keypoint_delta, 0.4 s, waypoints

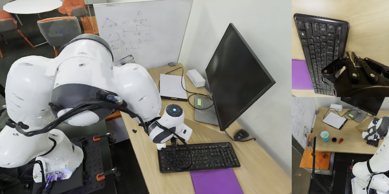R 192 791 361, 16 99 5, -21 -2 98, 15. Camera 821, 3 74 67, 100 -4 0

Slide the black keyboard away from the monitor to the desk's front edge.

R505507466491501503497503481
